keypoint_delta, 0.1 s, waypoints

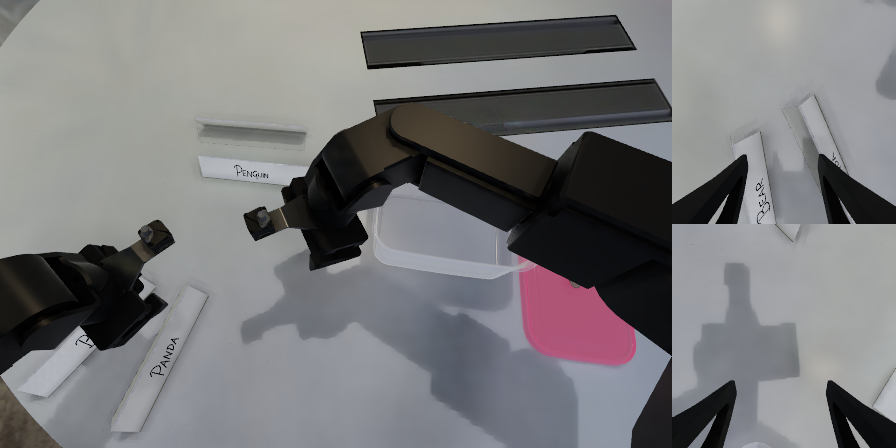R -33 466 166, -37 92 -16, -42 -1 91, 69. L -246 472 96, 9 97 24, 71 11 -70, 54. Camera 562, 2 92 39, 100 -2 0

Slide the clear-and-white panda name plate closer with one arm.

R503508489508499491497501496 L509501453496502495469505476
